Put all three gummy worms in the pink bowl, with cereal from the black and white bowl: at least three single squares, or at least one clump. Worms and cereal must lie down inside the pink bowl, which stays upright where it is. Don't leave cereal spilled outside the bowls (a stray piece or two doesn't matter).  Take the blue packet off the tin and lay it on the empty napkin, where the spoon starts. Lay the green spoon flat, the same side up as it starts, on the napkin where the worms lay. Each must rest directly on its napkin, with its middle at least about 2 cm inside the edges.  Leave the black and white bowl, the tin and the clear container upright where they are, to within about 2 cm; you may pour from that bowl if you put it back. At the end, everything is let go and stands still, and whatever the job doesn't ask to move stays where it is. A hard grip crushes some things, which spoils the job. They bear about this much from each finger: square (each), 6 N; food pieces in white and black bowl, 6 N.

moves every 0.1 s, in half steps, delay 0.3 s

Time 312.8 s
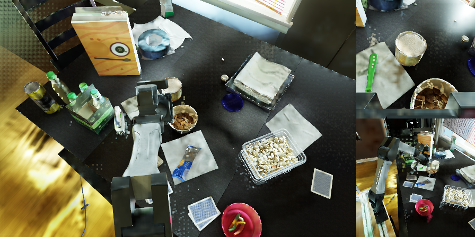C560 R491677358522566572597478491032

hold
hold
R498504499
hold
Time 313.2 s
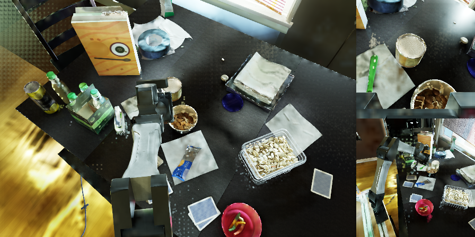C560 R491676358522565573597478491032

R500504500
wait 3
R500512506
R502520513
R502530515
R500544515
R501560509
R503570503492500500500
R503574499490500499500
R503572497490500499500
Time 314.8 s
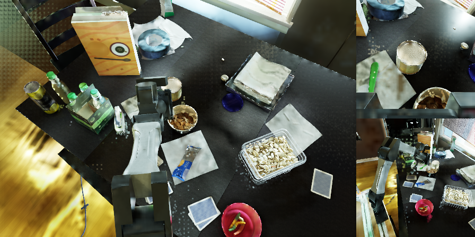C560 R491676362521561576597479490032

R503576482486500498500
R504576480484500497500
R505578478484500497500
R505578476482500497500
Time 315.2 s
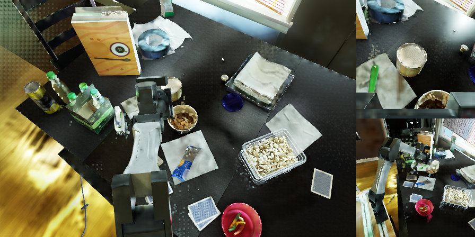C560 R491675364521560577597480489032

R505580476482500498500
R505572476482500497500
R504550480488500498500
R503518490
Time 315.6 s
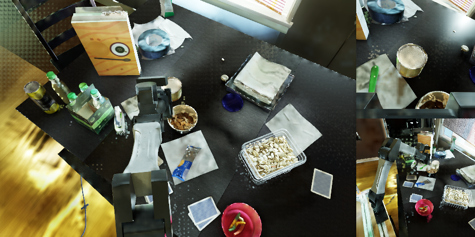C560 R491677364521560577597479489032

R503494499
R503486505
R503486505
R501488504
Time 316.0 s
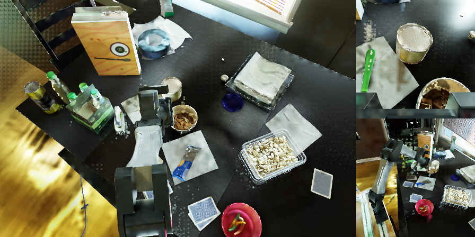C560 R491687360522566572597478491032

R501488504
R501488504
R501488504
R501488504
R501488504
R501488504
R501488504502500501468
R501488504502500501468
R499488504502500501483
R497490503
R497490503
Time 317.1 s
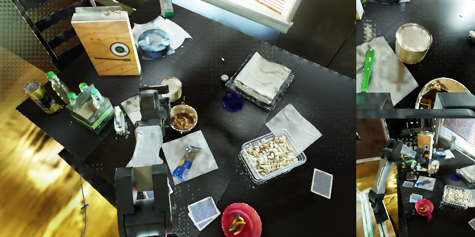C560 R491687360522566572597478491010

R497490501
R497490501
R497492501
R497492501
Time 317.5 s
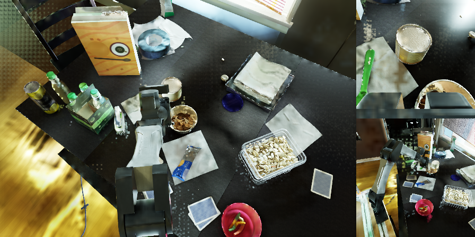C560 R492686361522565572597478491004

R497492501
R499494502
R499494502
R497494501
R499494502
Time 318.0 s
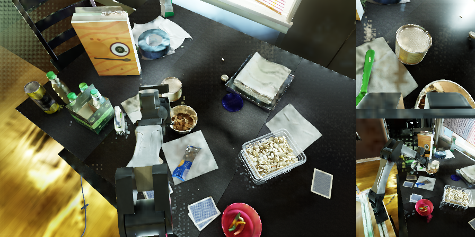C560 R492686361522566572597478491004

R499494502
R499494502
R499494502
R499494502
R499496502
R499496502
R499496502
R499496502
R499496502
R499496502
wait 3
R501486503504500499496
R501474504
R500462506508500500496
R502452507511500499496
R503444511513500498496
R503442511513500498496
R506440502511502499496
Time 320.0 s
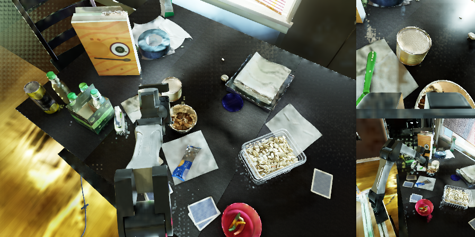C560 R491684361521565573597479491004

R510440495507502498496
R520438475
R532438460
R544450440502508501496
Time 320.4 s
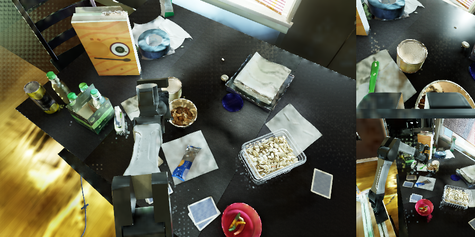C560 R491675361520561576598480490004

R555472425499516504496
R558500415496524507496
R554518414495530511496
R553524412496534513496
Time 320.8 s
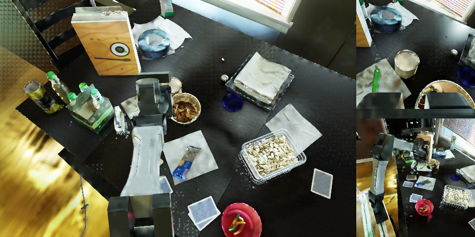C560 R494661357521557580598483487004

R557520413498540514496
R562514415500546515496
R566510416502550515496
R567512414503552518496
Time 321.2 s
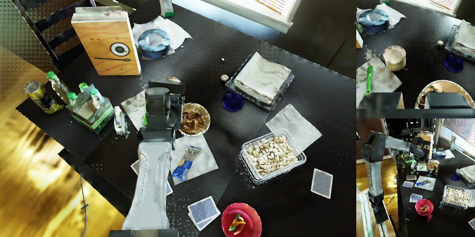C560 R501657344525558577597490476004

R565520412501554517496
R564526409498554518496
R562528408498552518496
R560530408497550518496
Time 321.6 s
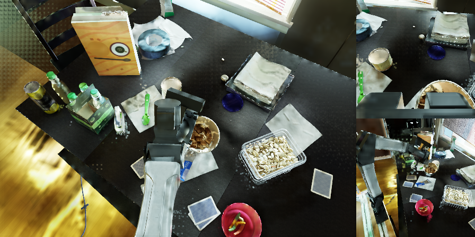C560 R508653333535558574590502456004

R558532409497548516496
R554532416495544515496
R550536419494540513496
R546536426493534510496
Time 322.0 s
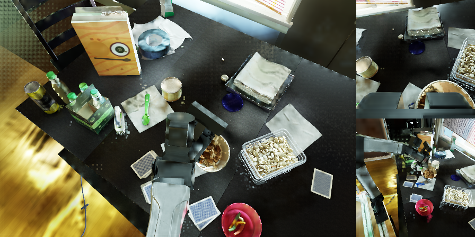C560 R516651320544559567576514437004

R544538428493530510496
R537536434491526508496
R534536439489522507496
R526534451491516508496
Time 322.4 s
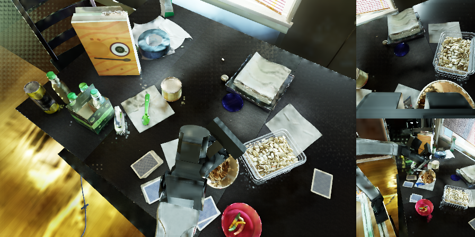C560 R523649310551561561563522426004

R522536457491512508496
R516536461500508513496
R513534466509502518496
R511532470520500523496
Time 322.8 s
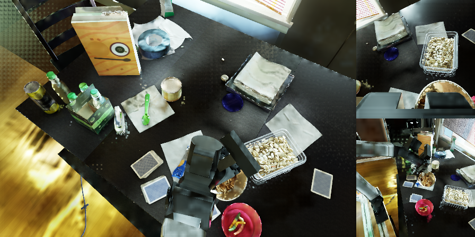C560 R528647303555561557555525420004

R512524476528498525496
R511518487534494525496
R510514495538492525496
R509516499538490525496
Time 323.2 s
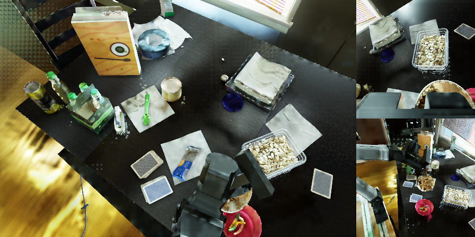C560 R531648295553562558549534419004

R508516500539490523496
R506518502537490522496
R504516501536490520496
R506514500536490520496
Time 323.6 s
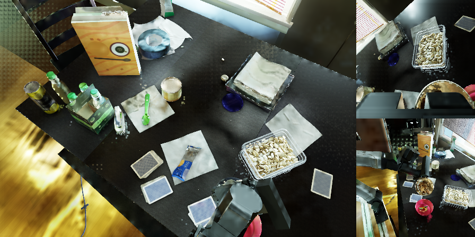C560 R535648290547557567542552426004

R506512500534490517496
R506514500534490517496
R502514501533488516496
R501516503533488515496
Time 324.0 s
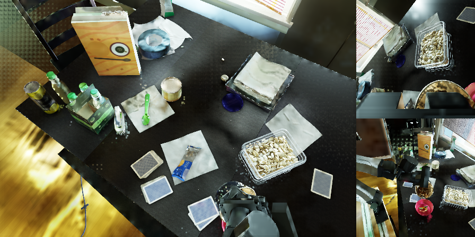C560 R537650286542551575536567435004

R501516503531490514496
R502520501529490515496
R503522499526490517496
R503526497524490516496
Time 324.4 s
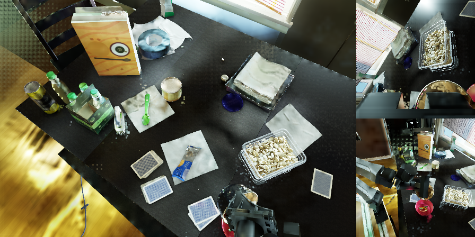C560 R539650284539543582531577445004

R501530496524492518496
R499530496522492517496
R497530497520492517496
R496526499519492514496
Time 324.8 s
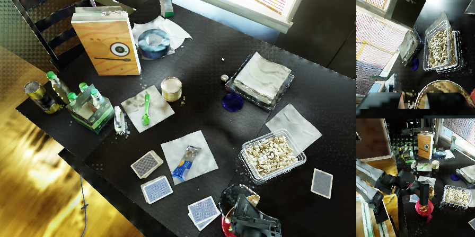C560 R541651282536534587528585455004

R495524496517492514496
R495524494516492516496
R496524492514494515496
R494526494514494515496
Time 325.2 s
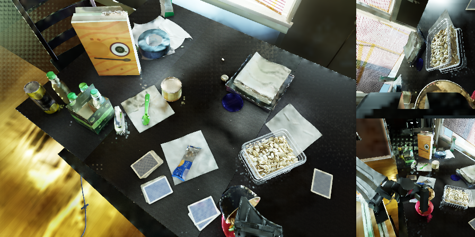C560 R542652281534528590524590463004

R490526497510494514496
R488526498507494513496
R487526500503494511496
R490530499501496511496
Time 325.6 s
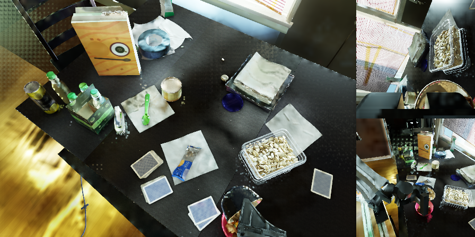C560 R543651280533523591522592469004

R490532499500496513496
R490532499500496513496
R492528500501498511496
R494518498500498506496
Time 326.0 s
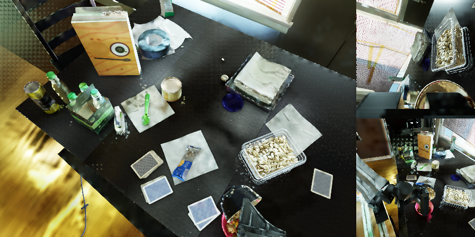C560 R543651280532521592522593471004

R498506499
hold
hold
hold
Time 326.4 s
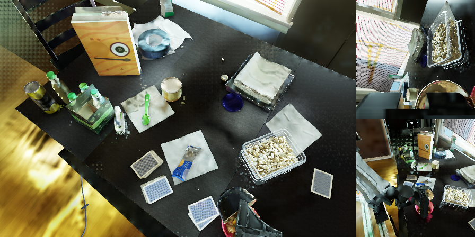C560 R542655279530523593518594471004

hold
hold
R496502505494500498496
R493504510489500495496
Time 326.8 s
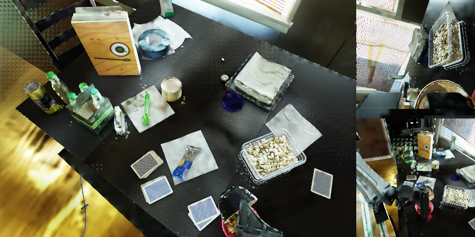C560 R542654280530522593519594471004

R488496519478502489496
R486486525471504480496
R490472531461506471496
R499464531456508465496
R502474528450512465496
R500486521446514466496
